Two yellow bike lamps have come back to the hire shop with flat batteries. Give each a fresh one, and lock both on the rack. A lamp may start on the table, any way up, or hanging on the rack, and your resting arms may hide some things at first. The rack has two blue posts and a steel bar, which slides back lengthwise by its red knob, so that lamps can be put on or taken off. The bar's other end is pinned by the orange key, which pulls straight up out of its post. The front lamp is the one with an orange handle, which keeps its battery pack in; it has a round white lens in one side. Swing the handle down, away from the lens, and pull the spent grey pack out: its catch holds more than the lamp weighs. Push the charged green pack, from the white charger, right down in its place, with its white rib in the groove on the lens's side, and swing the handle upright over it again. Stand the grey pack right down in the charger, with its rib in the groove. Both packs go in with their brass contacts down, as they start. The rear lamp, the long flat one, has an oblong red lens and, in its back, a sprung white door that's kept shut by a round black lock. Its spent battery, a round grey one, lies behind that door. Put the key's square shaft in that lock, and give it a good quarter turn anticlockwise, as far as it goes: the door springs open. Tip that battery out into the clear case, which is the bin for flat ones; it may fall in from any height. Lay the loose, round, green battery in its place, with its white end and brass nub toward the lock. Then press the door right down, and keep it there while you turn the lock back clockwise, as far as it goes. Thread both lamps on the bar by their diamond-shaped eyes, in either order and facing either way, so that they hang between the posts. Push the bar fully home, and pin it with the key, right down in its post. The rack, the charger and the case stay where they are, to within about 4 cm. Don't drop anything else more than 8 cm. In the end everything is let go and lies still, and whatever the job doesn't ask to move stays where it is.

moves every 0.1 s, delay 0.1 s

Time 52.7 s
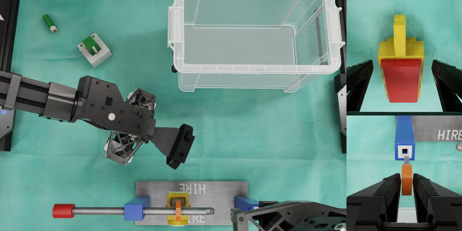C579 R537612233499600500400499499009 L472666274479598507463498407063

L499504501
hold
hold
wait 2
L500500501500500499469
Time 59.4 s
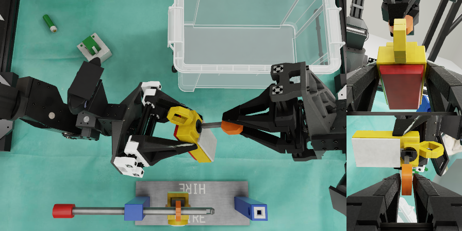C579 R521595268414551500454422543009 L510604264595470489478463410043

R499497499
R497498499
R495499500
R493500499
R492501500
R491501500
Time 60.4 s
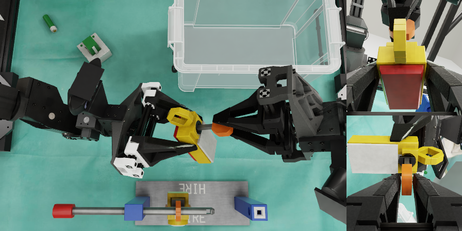C579 R518597267414550500454422542009 L510604264595470489477463410043

R498499501
R498499502
R498500502
R498500502
R498499501
R498499502
R498499502
R498499502
R498499501
R498500502
R498499501
R498499502504499500492
R498499502509496500492
R498500501519490499492
R498499501526486499492
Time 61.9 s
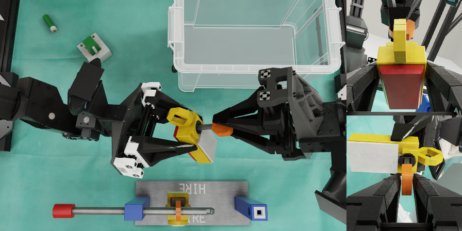C579 R518596267413550500453419534009 L510604264595470489477463410043

R498499501532482500492
R498499501534480500492
R498499500536479500492
R499500500535480499492
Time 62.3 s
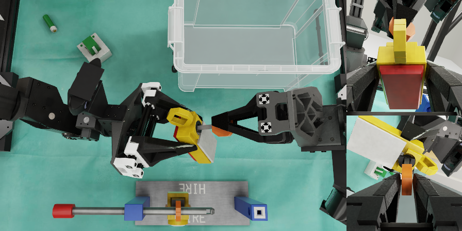C579 R518596267413550500451415482009 L510604264595470489477463410043

R499501500536480499492
R499501500536479499492
R499502499536479499492
R500502499536479499492
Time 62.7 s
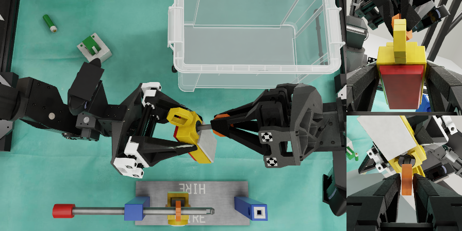C579 R517595266413550500460431439009 L510604264595470489477463410043

R500502499535480499492
R500503499534480499492
R500503499530483499492
R500502499525486499492
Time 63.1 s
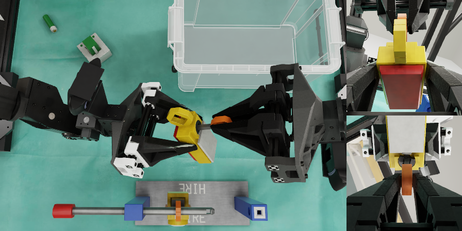C579 R517595266413549500483468407009 L510604264595470489478463410043

R500503499519490499492
R500504499514492498492
R500503500508496499492
R500503500504498499492
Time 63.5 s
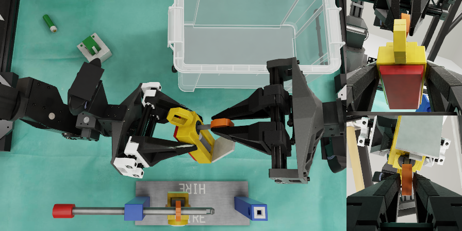C579 R517595265413550499492485402009 L510604264595470489478463410043

R501504501503499499492
R500503500
R501504500503499499492
R501503500
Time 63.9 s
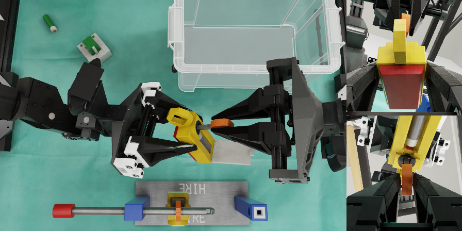C579 R517595265413549500492485401009 L510604264595470489478463410043

R501503501
R500503501
R500503500
R500502501
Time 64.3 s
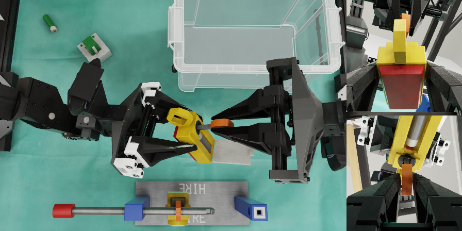C579 R517595265413549500493486401009 L510604264595470489478464410043

R500502500
R500502500
R500502500
R500502500497502499492
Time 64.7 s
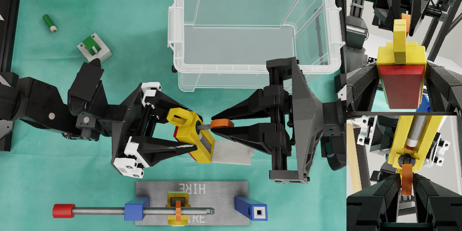C579 R517595265413549500493487401009 L510604264595470489478464410043

R500503501493504499492
R500503500491505499492
R500502500490506499492
R500502500492505499492
R500502500495503499492
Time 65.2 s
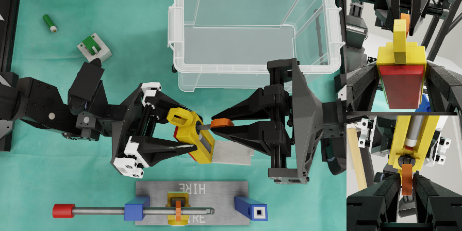C579 R517595265413550500489481403009 L510604264595470489477463410043

R508497500497502500492
R517492501497502500492
R523492498494504497492
R526493492490505495492 L500500498
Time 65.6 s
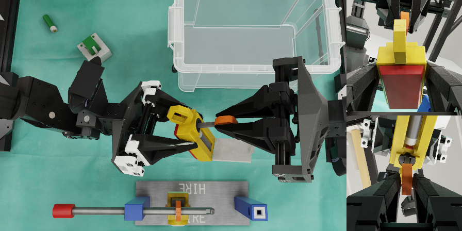C579 R520595266414551501486479403009 L510604264595470489478463410043

R522499481481512489492 L500499507502499500490
R519504471473518484492 L501498517503496500490
R516505464470523479492 L502495536508492498490
R515506463470526476492 L504493552512488497490
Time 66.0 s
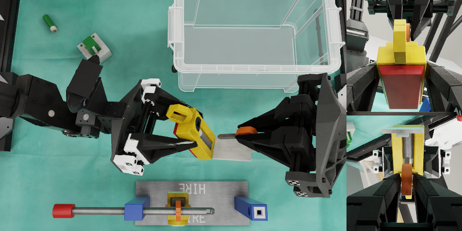C579 R527597261424565503466464413009 L510603266594469489478466408043

R515507462473529475492 L504490562517486496490
R516507462475531474492 L504488563521486495490
R516507461479532472492 L506483561526487493490
R517507461482533471492 L506482560530487492490
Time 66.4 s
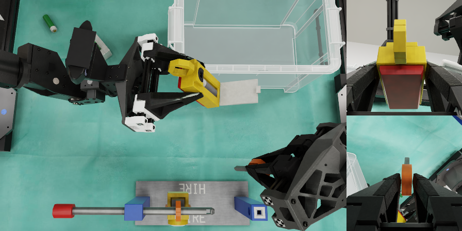C579 R532603249455589504422463450009 L512598288593464497494493400043

R516505462486533471492 L507483558535487492490
R517505462489531471492 L508487555538488493490
R514508467492526476492 L509490549540489493490
R512510473495521481492 L509490545541490493490
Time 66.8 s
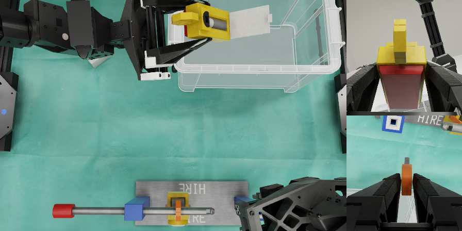C579 R535608239487599504402488484009 L514591304590457492508534406043

R508511482496512490492 L508492538541491492490
R505510488496505496492 L508494534541492492490
R503503492497502501492 L509499524542494492490
R504499494498502501492 L509503517542496492490
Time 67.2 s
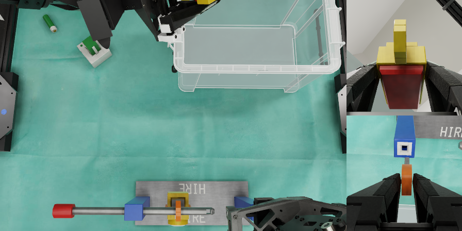C579 R537614235501600503400501497009 L516587315586455477523576439043

R504496496498502501492 L509517503538501501490
R504494496497502501492 L508528493534504510490
R504494496498502501492 L506532496528503521490
R504494496 L504529501525500526490
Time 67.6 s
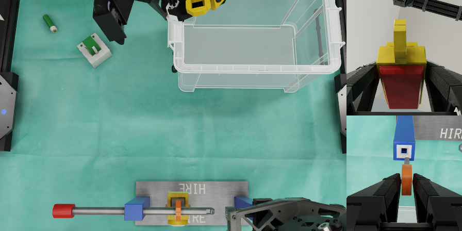C579 R537615234501600503400501498009 L519595312586478454516597484043

R504495497 L500519507525498527490
R503495498 L499514509525497527490
R501495499 L499511511525497527490
R500497499 L500509510525497527490
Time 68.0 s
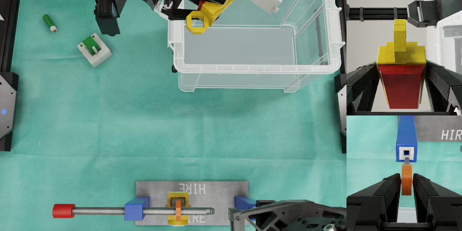C579 R537614234501600502400501498009 L519603313586518453486598511043

L501505507526497526490
L502503503526498526490
L503500502524499523490
L503499503522499521490
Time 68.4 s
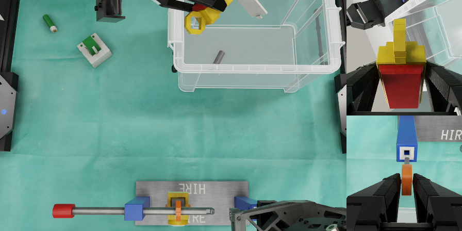C579 R538614234501600502400501499009 L517607315573559465454580538043

L503497504517499515490
L503500504512499511490
L504503503505499506490
L505503502
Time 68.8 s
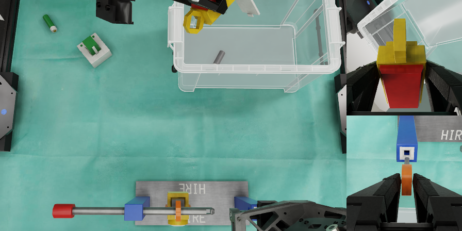C579 R538614234501600502400501499009 L516606315560577478441561553043

L506502502
L506502501499497499490
L505502500499497499490
L505502501498498499490
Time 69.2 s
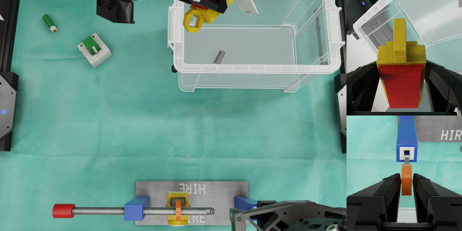C579 R538614234501600502400501498009 L516606316558579480440559554043

L504503499
L503502500
L502499501
L501498501
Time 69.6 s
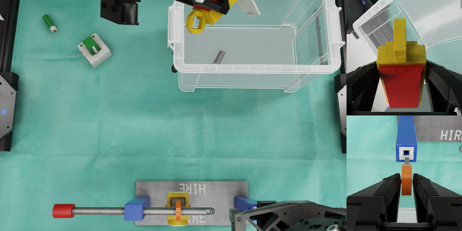C579 R537614233500600502400500498009 L517607316559578479439560552043

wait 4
R501501501498501499492 L497495496495499499490
R501502501496502498492 L494488490489499498490
R501505501496501499492 L486486482477498498490
R501510503 L479486476467498499490
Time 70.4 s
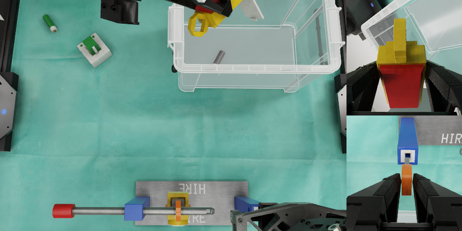C579 R538613232501600499400501499009 L518605312560575472440565546043

R501510505 L474488473458497500490
R501506504 L473492469454498501490
R501505505 L474496468453497502490
R501504505 L475499469453497503490
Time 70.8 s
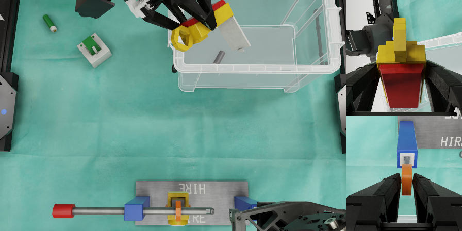C579 R538615232500600497400500499009 L510603300561550438438578503043

R501504505 L476501469452497504490
R501505505 L476502470452496504490
R501504503 L477507472452494505490
R500502502 L477511473452493507490
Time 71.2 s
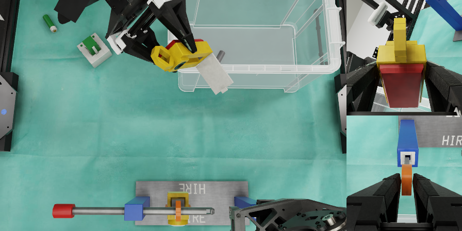C579 R538615233501600498400501500009 L503604290562518423435567463043

R501504501 L477517472453493509490
R500507500 L477521469454493510490
R500511500 L479525470460493511490
R500513500 L481527474466492511490
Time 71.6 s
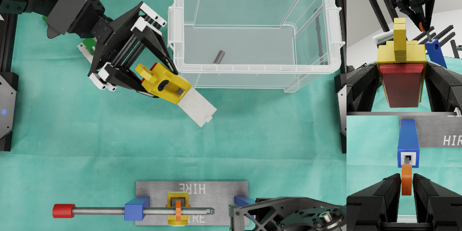C579 R538617234501600498400501500009 L497608281569483430436530429043

R500516500 L485526482476494510490
R501518499 L487523487484496508490
R500518499 L490515493491498505490
R500519499 L493509496496499503490
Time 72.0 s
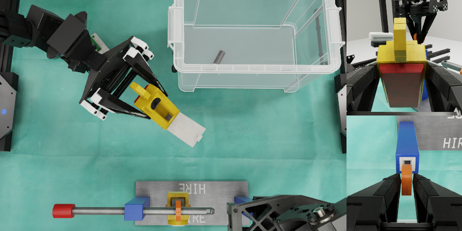C579 R538621234500600497400500500009 L493615276577472442440502420043

R500515499 L494505497
R500510499 L494504497
R500506499 L494505496
R501506499 L494504496
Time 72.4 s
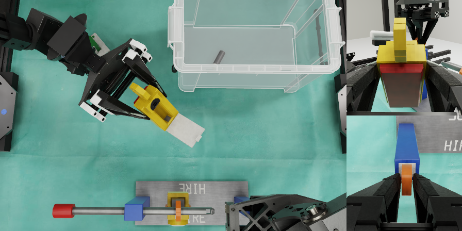C579 R538624234500600497400500500009 L493616276577472443441501419043

R501506500 L496503496
R500503499 L497501497
R500502500 L498502498
R501502499
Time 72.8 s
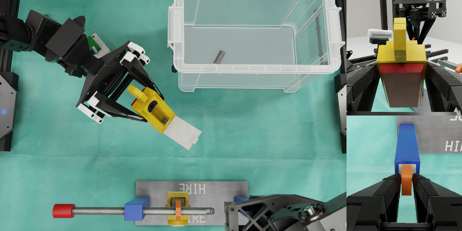C579 R538625234501600497400501500009 L492617275577473442440500420043

R500502500
R500502500
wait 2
R500502500
hold
R500502500
hold
R500502500501500499518
R500502500501500499518
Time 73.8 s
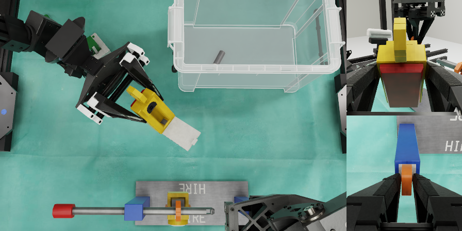C579 R538625234501600498400501500012 L492617275577473442440500420043

R499501500500501499514
R499498500
R499497500
R499497499
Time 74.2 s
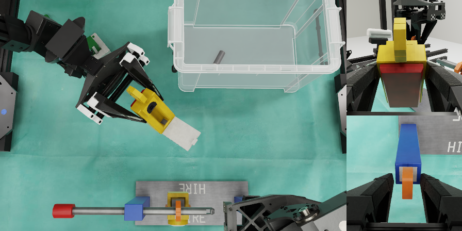C579 R538626234502600498400502500026 L492617275577473442440500420043

R499497499
R499488499
R499479499
R491464507502495509509
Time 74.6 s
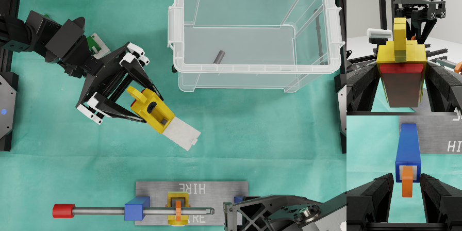C579 R538624234503600498400503500026 L492617275577473442440500420043

R483452515504491518509
R470455528512484526515
R461463537519479530510
R456475542526475528514
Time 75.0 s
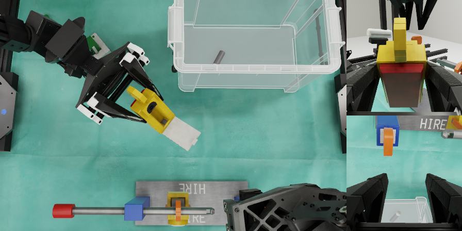C579 R531611240482598506402483486040 L492617275577473442440500420043

R456483544530474524509
R457493546534474518514
R456498547537475514509
R458508547538476508509
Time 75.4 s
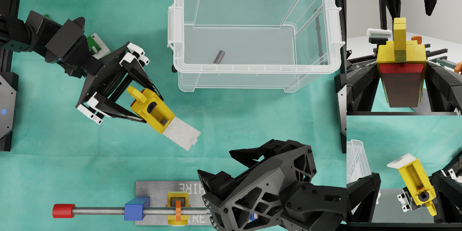C579 R514605255448580530423471443059 L492617275577473442440500420043

R460517543538477503505
R467526535530482499500
R474531528523487496500
R481527519513493497500
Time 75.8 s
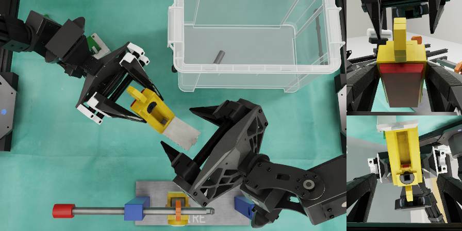C579 R503611266438566543437492422064 L492617275577473442440500420043

R485521515507497498500
R493513508503498499500
R497507505
R500504503
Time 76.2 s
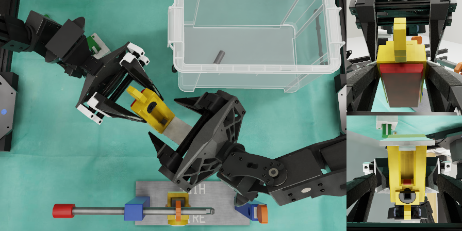C579 R498616270437564545441498420064 L492617275577473442440500420043

R501504502
R501504503
R501504503
R501504503
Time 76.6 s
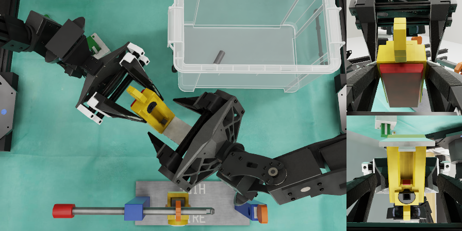C579 R498617270437563545441499419064 L492617275577473442440500420043

R501503502
hold
hold
hold
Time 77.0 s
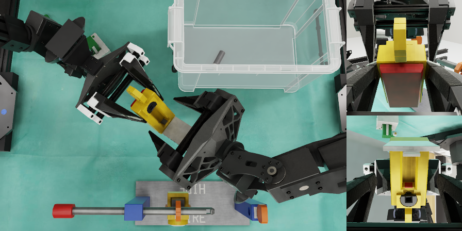C579 R498618271437563545441500419064 L492617275577473442440500420043

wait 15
R496501501
R491503504500501499500
R486508508
R482509510
R484508510
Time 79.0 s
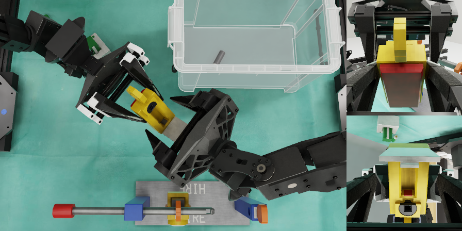C579 R496621272439564546440501420064 L492617275577473442440500420043

R486505508
R491501504
R494498501
R495494500
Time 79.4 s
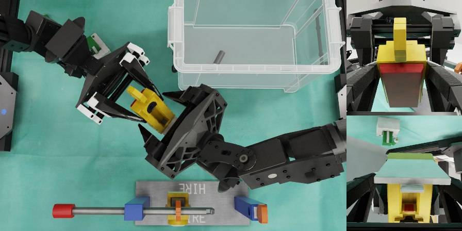C579 R493624275439564546440501420064 L492617275577473442440500420043

R496495500
R496495499
R497496500
R498497501500500500468
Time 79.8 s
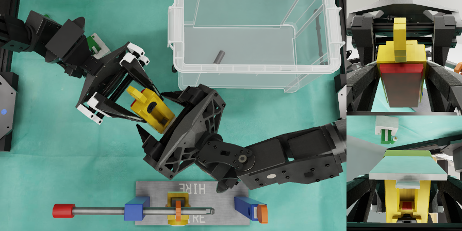C579 R492623274438564546441501420064 L492617275577473442440500420043

R499498501500500500468
R500500501500500500480
R501500501500500500489
R501500501500500500489
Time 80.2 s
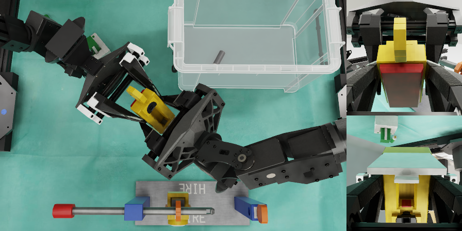C579 R491623275438564546441500420044 L492617275577473442440500420043

R500500500500500500489
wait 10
L500500501500500500515
L500499500500500500515
L500500500500500500512
hold
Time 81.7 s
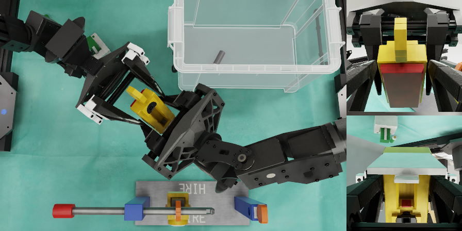C579 R491623274438564546441500420044 L492617275577473442440500420057

hold
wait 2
L493502505
L485505511
L476509522502497500500
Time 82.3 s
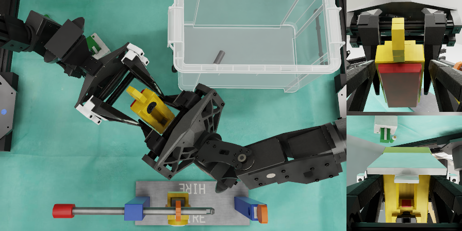C579 R491623274438564546441500420044 L491617275576472441439500421057

L470513531504494501500
R502497499496503502490 L478514535515485503500
R503494499491506504490 L487515534525477505500
R506495498482514508490 L493513530533475506500
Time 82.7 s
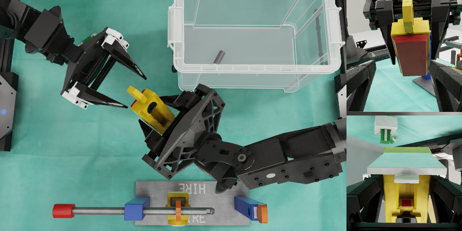C579 R492623274439565545439498421044 L483621285583480448449510415057

R509494499475521511490 L494512528536475507500
R513499497467529514490 L494512528538477509496
R516506496462535514490 L493513528539478511500
R518513495459540512490 L491514526540482514495
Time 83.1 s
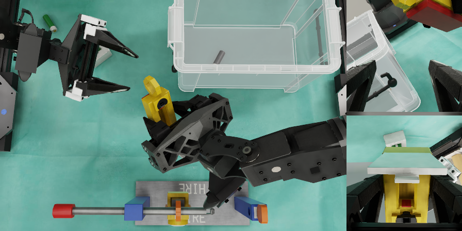C579 R495624274443571541422467447044 L481625295596506472472547416055

R518516494458542511490 L490514523539484516500
R519519494459545509490 L488515524538487520500
R519521494461547508490 L487515524536489523500
R519523494463548506490 L484516526533492528500
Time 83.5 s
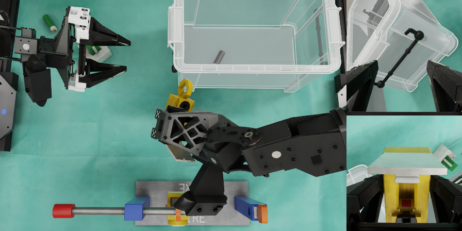C579 R501631273453583531417447515044 L478630304595532500473579445052

R520525493464549504490 L484515526531494532500
R521528492466551502490 L481514528525497536494
R522531493468553500490 L480513527518497536494
R514522494479533499490 L486507520511499526500
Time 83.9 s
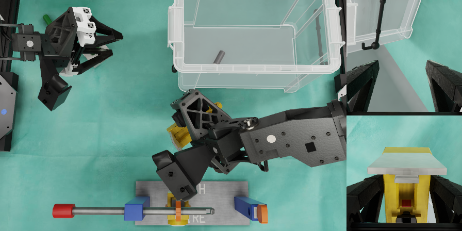C579 R508640271464591519451464580044 L470636314574563523442578474049

R515524495482532497490 L481509519502500529500
R517528494480540496490 L474513524497499536500
R521533492480543494490 L460518532489497540493
R522534493482540493490 L450521535483495540493
